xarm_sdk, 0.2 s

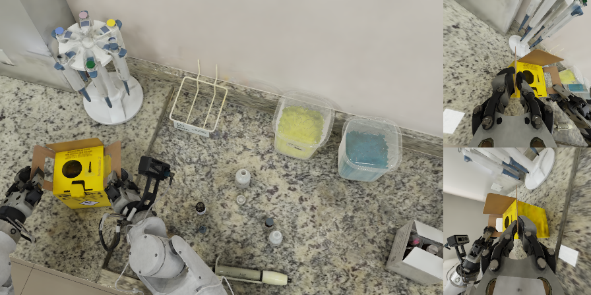R 437 294 151, 64 71 -30, 20 -52 -83, 2. L 386 450 168, 92 9 -38, 29 -81 51, 2. Camera 173 -39 1146, 37 11 -92, 28 -96 0
right.set_servo_cartesian([436.6, 294.0, 150.7, -109.7, -28.2, -32.1])
right.set_gripper_position(13)
left.set_servo_cartesian([385.7, 449.8, 167.5, 126.4, -50.4, 65.9])
left.set_gripper_position(13)

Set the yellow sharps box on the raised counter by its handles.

right.set_servo_cartesian([438.6, 291.9, 149.9, -110.0, -27.9, -32.0])
right.set_gripper_position(119)
left.set_servo_cartesian([385.6, 450.6, 166.9, 126.2, -50.0, 66.1])
left.set_gripper_position(119)
